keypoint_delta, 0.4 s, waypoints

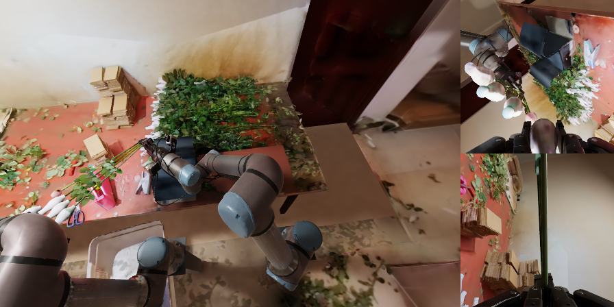R -409 749 526, -79 9 60, 2 -98 17, 7. L -728 721 196, 61 22 77, -59 76 26, 31. Camera 1103, -2 85 53, 100 2 0

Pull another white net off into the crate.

R500500500500493501500507499 L478500467518472495485526505
